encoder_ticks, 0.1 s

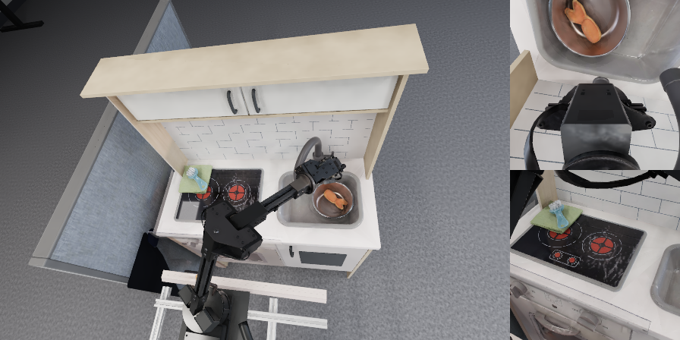R joints -40 34 -11 26 51 112, 384 -266 83, 48 4 -88, -21 97 -8, 32. Camera 9 -250 746, 47 24 -85, 14 -97 -19
1596,2434,1924,2341,2632,3321,32

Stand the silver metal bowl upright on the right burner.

1579,2396,1995,2262,2628,3276,32
